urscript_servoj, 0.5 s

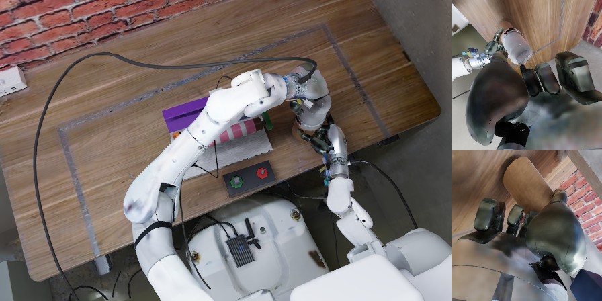R joints -96 -7 -3 -125 -21 -17 -30, 442 -271 98, 90 41 -18, -41 91 2, 71, tips 36 -121 244, 36 -207 245, 32 -140 150, 53 -143 142, 67 -149 120. L joints -12 15 61 -97 23 -18 -57, 431 -215 332, -4 -9 -100, 34 -94 7, 41, tips -9 141 240, -9 194 238, 4 149 142, 22 153 132, 41 163 118. Camera 101 162 1357, 28 -12 -95, -39 -92 0
servoj([-1.6716, -0.1168, -0.0597, -2.1809, -0.3666, -0.3010, -0.5307]) # right
rq_move(66) # right
set_thumb([0.036, -0.121, 0.244]) # right
set_index([0.036, -0.207, 0.245]) # right
set_middle([0.032, -0.140, 0.150]) # right
set_ring([0.053, -0.143, 0.142]) # right
set_little([0.067, -0.149, 0.120]) # right
servoj([-0.2060, 0.2550, 1.0634, -1.6870, 0.4032, -0.3212, -0.9892]) # left
rq_move(146) # left
set_thumb([-0.009, 0.141, 0.240]) # left
set_index([-0.009, 0.194, 0.238]) # left
set_middle([0.004, 0.149, 0.142]) # left
set_ring([0.022, 0.153, 0.132]) # left
set_little([0.041, 0.163, 0.118]) # left

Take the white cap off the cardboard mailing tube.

rq_move(182) # right
servoj([-0.3535, 0.0609, 1.1375, -1.2832, 0.3860, -0.6131, -0.9094]) # left
rq_move(148) # left
